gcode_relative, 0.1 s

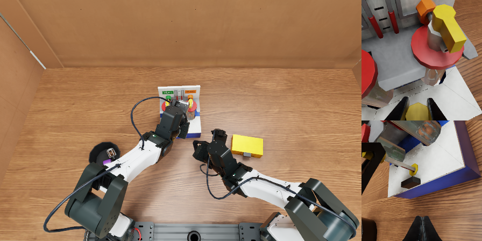R 305 -4 111, 70 48 -53, -4 -72 -70, 3. L 398 59 138, 73 -26 -63, -35 -94 -1, 18. Camera -18 47 923, 46 1 -89, 1 -100 -1

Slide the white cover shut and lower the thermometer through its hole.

T1 G91 G1 X-0.5 Y-0.1 Z0.6 A0.0 B0.0 C0.0 S2.3
T2 G91 G1 X0.1 Y0.1 Z-4.2 A0.0 B0.0 C0.0 S11.1
